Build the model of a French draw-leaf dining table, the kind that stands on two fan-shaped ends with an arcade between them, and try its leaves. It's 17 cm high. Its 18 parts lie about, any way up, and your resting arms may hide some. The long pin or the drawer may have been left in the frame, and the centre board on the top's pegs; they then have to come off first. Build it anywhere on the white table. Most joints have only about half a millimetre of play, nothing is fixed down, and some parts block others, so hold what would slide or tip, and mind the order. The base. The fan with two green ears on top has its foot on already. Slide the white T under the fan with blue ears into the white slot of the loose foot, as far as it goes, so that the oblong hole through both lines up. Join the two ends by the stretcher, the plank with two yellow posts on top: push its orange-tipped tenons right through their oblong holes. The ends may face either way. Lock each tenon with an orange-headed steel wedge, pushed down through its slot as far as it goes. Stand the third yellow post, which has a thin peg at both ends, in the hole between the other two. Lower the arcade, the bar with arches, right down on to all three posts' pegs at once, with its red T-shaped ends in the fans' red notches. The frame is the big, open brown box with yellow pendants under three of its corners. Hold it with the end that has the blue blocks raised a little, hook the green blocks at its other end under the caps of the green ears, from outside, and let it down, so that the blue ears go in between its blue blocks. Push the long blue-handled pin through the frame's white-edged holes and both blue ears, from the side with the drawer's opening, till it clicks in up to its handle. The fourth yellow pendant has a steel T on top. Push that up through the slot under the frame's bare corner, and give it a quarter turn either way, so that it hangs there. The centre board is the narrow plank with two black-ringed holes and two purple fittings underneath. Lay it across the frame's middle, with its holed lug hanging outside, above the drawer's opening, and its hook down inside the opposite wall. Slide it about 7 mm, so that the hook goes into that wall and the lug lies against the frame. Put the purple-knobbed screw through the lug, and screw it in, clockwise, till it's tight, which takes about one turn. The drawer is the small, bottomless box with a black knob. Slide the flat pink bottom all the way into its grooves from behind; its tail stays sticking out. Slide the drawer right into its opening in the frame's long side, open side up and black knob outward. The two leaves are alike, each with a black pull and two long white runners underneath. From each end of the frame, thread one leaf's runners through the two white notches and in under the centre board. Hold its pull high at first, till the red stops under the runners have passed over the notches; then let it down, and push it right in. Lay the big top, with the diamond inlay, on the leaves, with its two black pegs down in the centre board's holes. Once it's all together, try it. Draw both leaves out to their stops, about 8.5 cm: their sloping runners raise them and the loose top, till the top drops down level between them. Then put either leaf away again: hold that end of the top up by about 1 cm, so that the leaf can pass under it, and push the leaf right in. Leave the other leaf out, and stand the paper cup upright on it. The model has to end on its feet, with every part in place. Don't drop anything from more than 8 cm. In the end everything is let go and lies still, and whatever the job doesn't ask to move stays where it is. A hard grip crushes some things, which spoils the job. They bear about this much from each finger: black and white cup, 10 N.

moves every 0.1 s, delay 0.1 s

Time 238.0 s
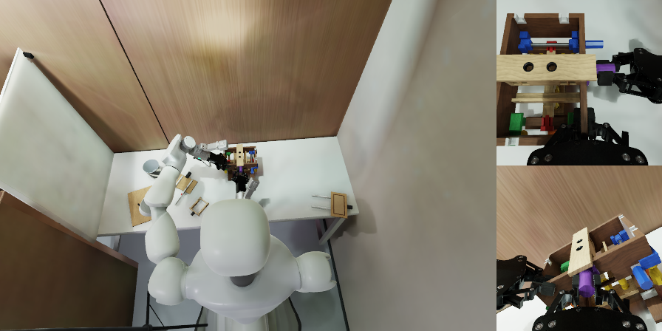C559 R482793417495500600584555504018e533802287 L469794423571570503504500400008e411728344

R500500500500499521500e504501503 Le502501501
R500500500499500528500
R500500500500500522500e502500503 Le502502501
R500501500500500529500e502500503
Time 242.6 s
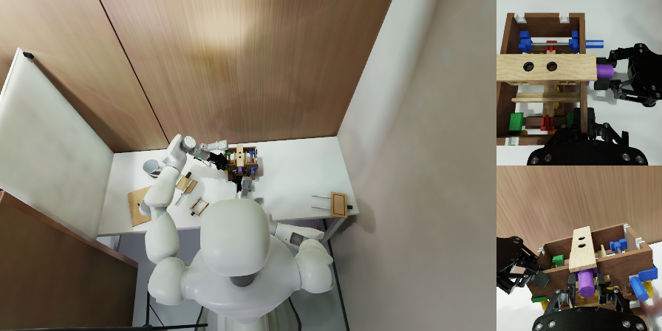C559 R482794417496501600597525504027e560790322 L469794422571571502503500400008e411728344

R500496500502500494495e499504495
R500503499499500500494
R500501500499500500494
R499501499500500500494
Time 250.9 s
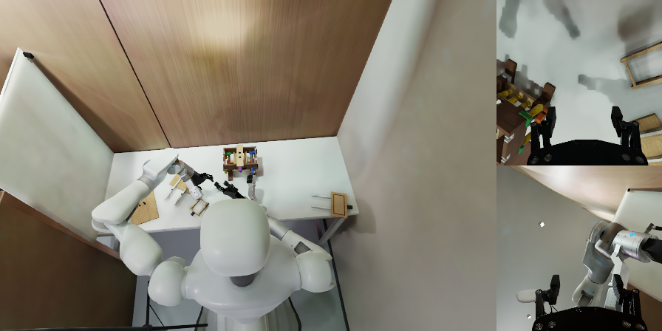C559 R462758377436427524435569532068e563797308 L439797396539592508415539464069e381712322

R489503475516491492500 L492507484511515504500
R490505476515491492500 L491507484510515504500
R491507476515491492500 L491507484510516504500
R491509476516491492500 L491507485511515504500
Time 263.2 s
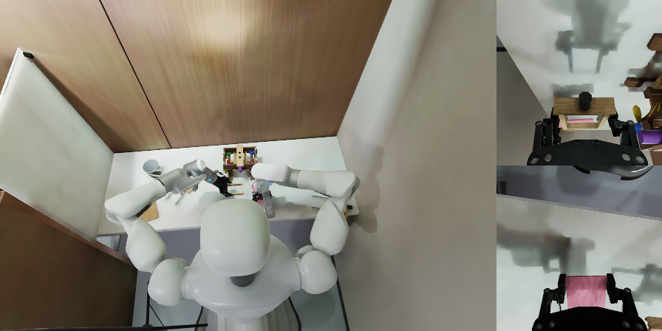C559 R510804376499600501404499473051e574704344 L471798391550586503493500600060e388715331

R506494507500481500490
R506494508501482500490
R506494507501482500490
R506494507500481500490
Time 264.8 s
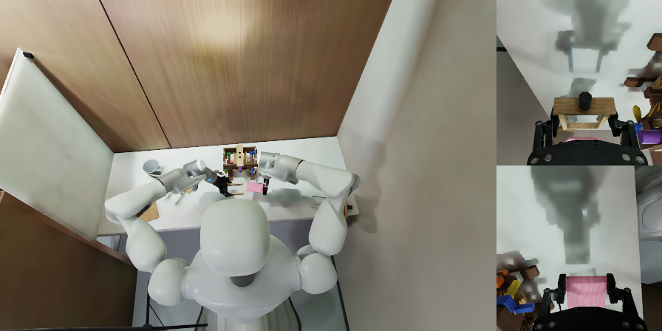C559 R514794389498600499487499401051e568695341 L471798391550586503493500600060e388715331

R497499511501486499490e498508505
R499506508501491499490e504515508
R497511502500496501490
R498509501
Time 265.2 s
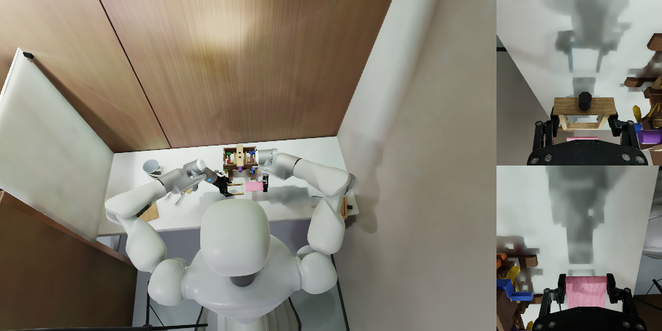C559 R513794392499600500505500400051e566696343 L471798391550586503493500600060e388715331

R499508501
R499508501e506513505
R499508501e507515505
R498509499
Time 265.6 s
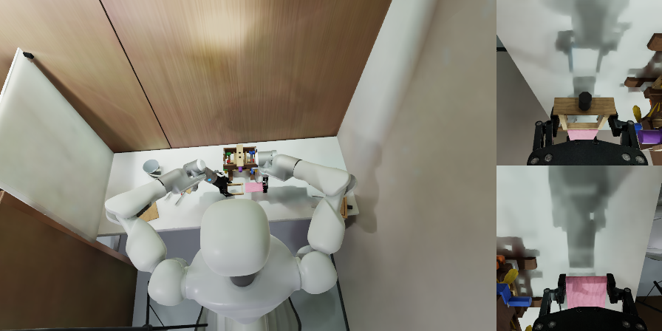C559 R513798393499600500506500400051e568700344 L471798391550586503493500600060e388715331

R499505500
R500502501
hold
hold
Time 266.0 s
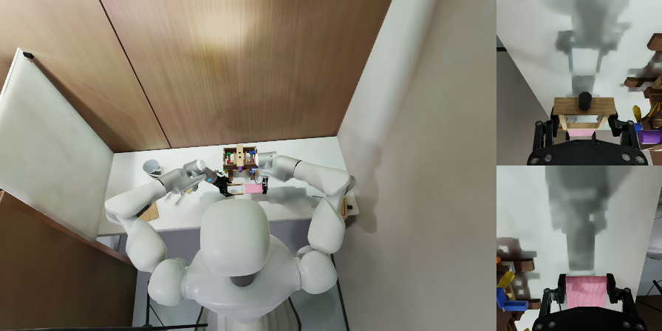C559 R512799392499600500506500400051e568702345 L471798391550586503493500600060e388715331

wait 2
R498500500501499499490
R495500499
R493500498
R493500499
R492500499
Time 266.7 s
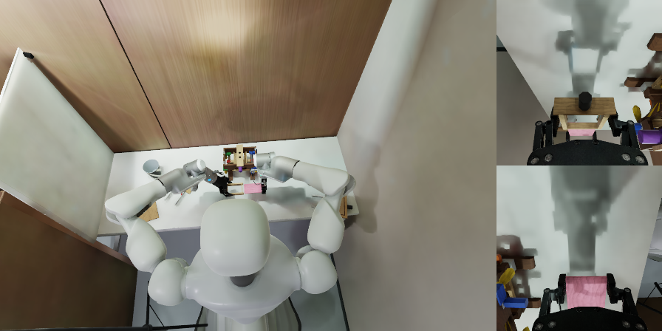C559 R511799392500600501507501400051e567702345 L471798391550586503493500600060e388715331

R492500499
R492500499
R492500499
R495500499
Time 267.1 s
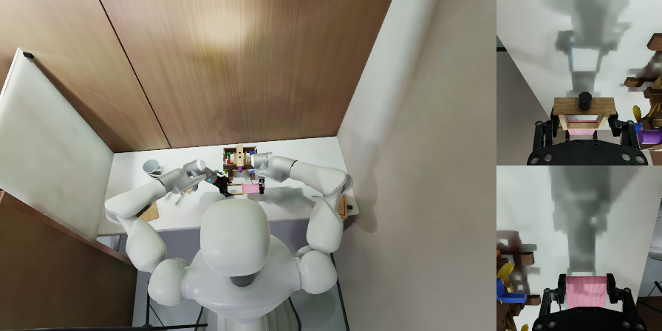C559 R508799392500600501507501400051e566703346 L471798391550586503493500600060e388715331

R498500499
hold
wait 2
R492500499
R486500499
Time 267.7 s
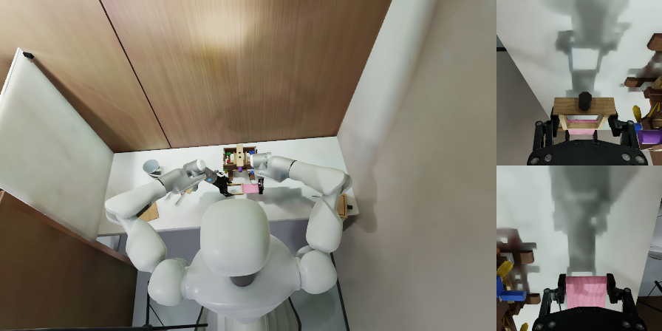C559 R507799392500600501507501400051e564703346 L471798391550586503493500600060e388715331

R484500499
R484500499
R484501499
R484501499
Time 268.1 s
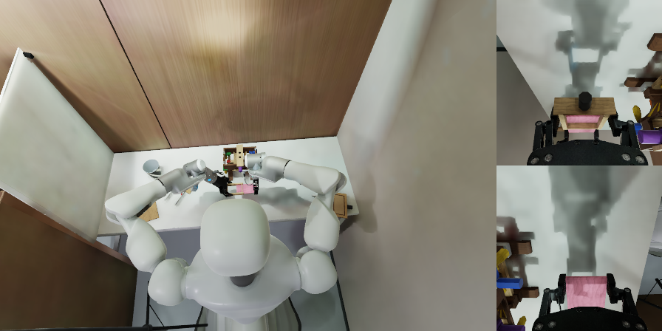C559 R501799392500600501507501400051e560703348 L471798391550586503493500600060e388715331

R485500499
R485500499
R490500499
R492500499
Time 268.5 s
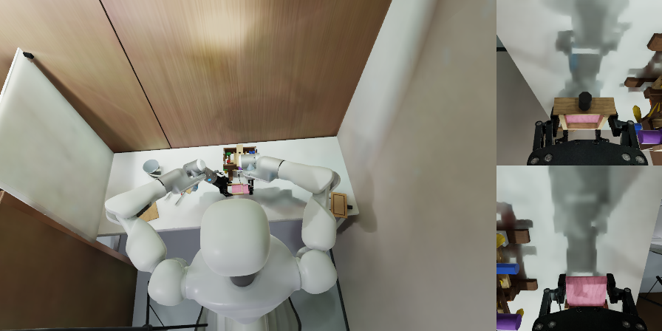C559 R495799391500600501507501400051e556704349 L471798391550586503493500600060e388715331

R492500499
R491500499
R492501499
R494500499
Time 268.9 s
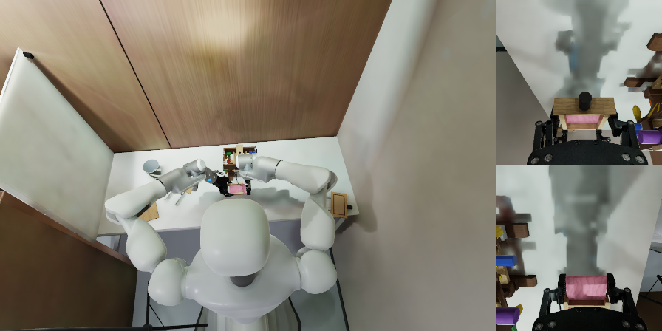C559 R492799391500600501507501400051e554705349 L471798391550586503493500600060e388715331

R495500499
R495500499
R494500499
R496500499
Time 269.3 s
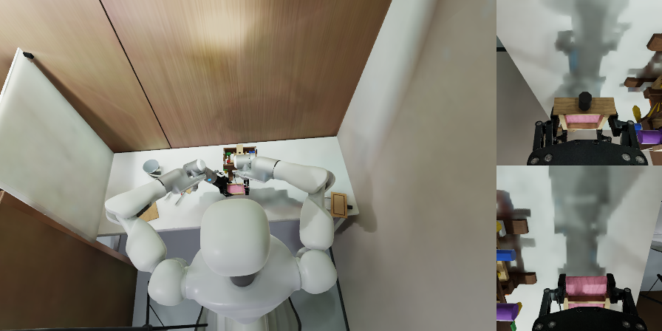C559 R491799391500600501507501400051e552705349 L470798391550586503493500600060e388715331

R498500499
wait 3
R499500500
R500500500
R500500500500500500518
R500500500500500500518
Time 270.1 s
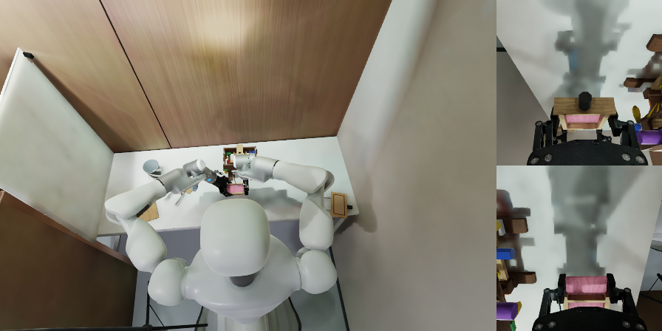C559 R490799391500600501507501400052e552705349 L470798391550586503493500600060e388715330

R500500500500500500515
R503501501
R503501501
R502500501
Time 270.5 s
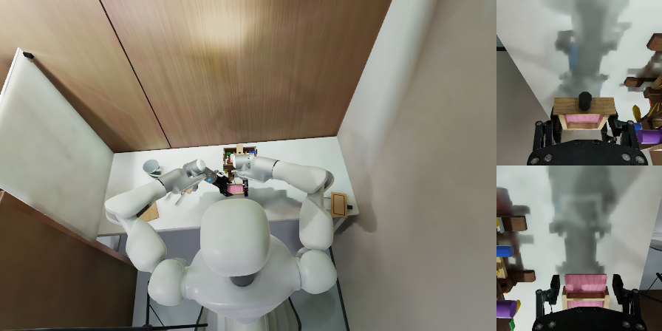C559 R490799391499600501507501400068e551705349 L471798391551586503493500600060e388715330

hold
R501498501
R501496501
R501481501
R501466502
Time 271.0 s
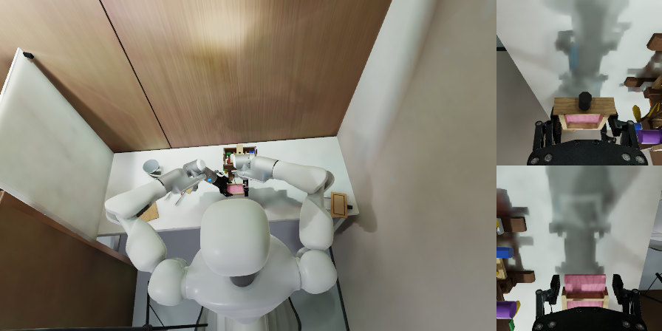C559 R490798390500600500507500400068e552704349 L471798391550586503493500600060e388715330

R500475503
R500491503
hold
hold
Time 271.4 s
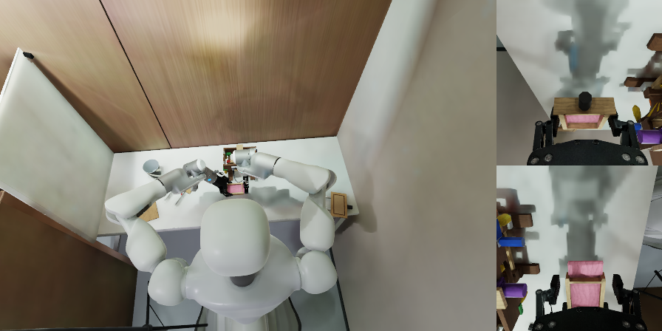C559 R490791391500600500507500400068e552700347 L471798391550586503493500600060e388716330

R504498502500507504460 L503500496500492500490
R509497504499514508460 L506500492500483500490
R512498507498517510467 L506500489499481500490
R511498508497517511486 L506500490499481500490
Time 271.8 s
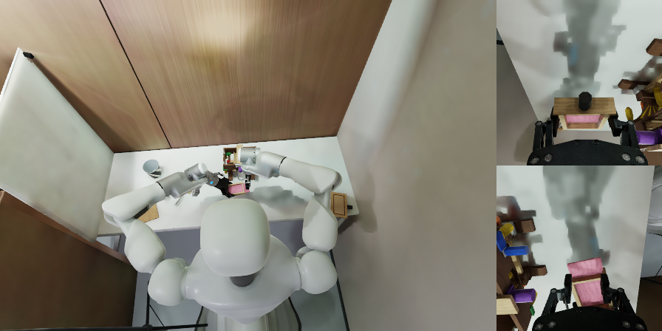C559 R492790392494600501497500400036e557701347 L472798390549586510481500598060e386716329

R511498511497517511495e523505496 L506500494500481500490
R512498513498517510500e519502495 L506500495500481500490
R514496518499517509500 L506500497500481500490
R513496519498517510500 L506501499500481500490
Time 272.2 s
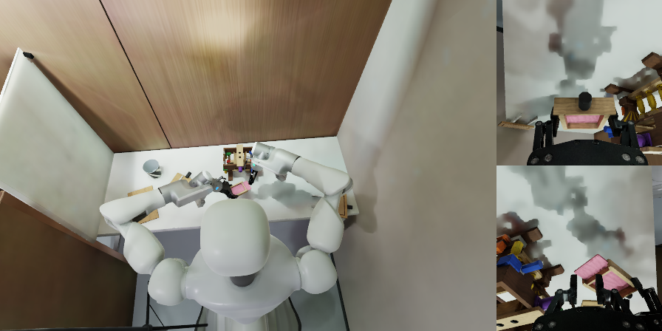C559 R496789396479598500473494404023e567705346 L474798388544587524453500588060e383720327

R511498518497517511500 L506501500500481500490
R512498518498517510500e515504495 L507501499499482500490
R512498518498517510500e513500494 L507500499500482500490
R514496519498518509500 L507500500500481500490
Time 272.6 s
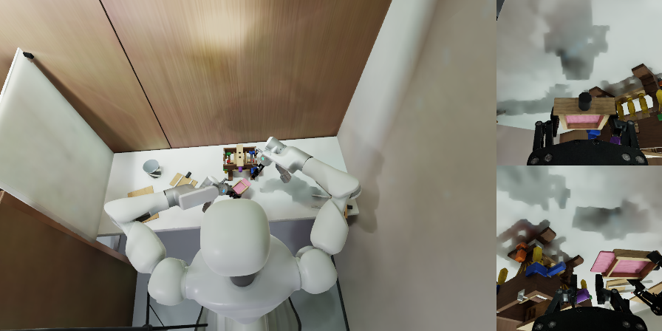C559 R501788405464593504449484415023e576709345 L477799388534587536427500568060e385723330

R514497520498518510500 L507501499500482500490
R512498518498517510500 L507500500500482500490
R513498520498517510500e510503495 L507501500500481500490
R512497522498517511500e506500496 L507500501500481500490
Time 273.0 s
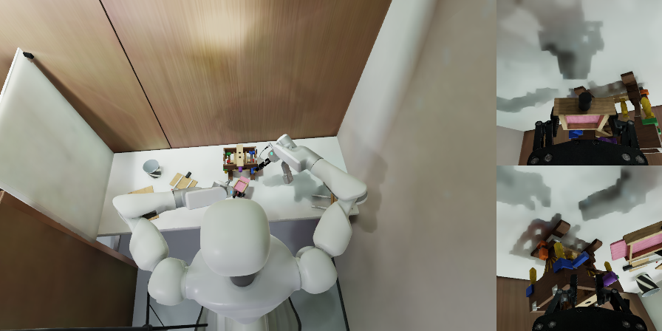C559 R506786413453587512433473431023e582713343 L479799389522587545410500544060e391723334

R515497526498517509500 L507501502499482500490
R513497525498515508500 L506500506500483500490
R507500515499509505500 L504500504500489500490
R505500512499507504500 L503501505500490500490e519485506
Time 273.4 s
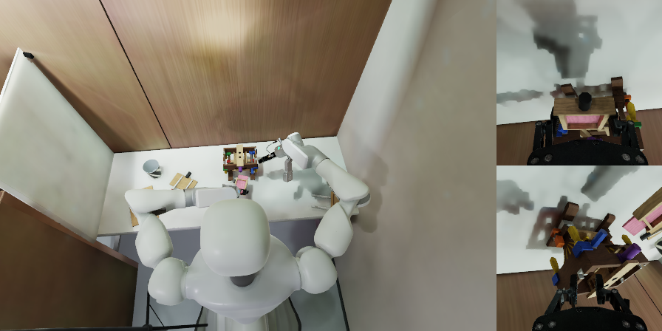C559 R510785423446582520424462448023e583714342 L481799390511587549402500521060e399723339

R505499513499508504500 L502501507500488501490e522480506
R506499514499507504500 L502497510501490502490
R504499509499505503500 L501498507500492501490
R501500504 L500499507500494500490e513485501
